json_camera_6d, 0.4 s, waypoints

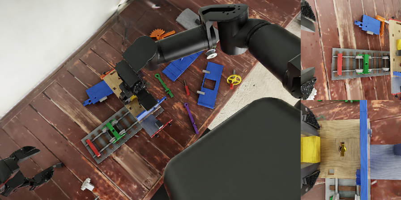R -71 -18 877, 1 27 96, -77 62 -16, 52. L -381 215 714, 34 -18 92, 67 73 -11, 69. Camera 953, 0 -27 -96
{"right": {"position": [-0.071, -0.018, 0.877], "rotation": [0.637, 0.741, -0.212, -0.770, 0.616, -0.164], "gripper": 0.052}, "left": {"position": [-0.381, 0.215, 0.714], "rotation": [0.655, -0.661, -0.367, 0.675, 0.730, -0.111], "gripper": 0.069}}

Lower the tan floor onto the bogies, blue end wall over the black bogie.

{"right": {"position": [-0.075, -0.016, 0.883], "rotation": [0.637, 0.742, -0.207, -0.770, 0.615, -0.168], "gripper": 0.011}, "left": {"position": [-0.381, 0.215, 0.714], "rotation": [0.656, -0.660, -0.367, 0.674, 0.731, -0.110], "gripper": 0.070}}
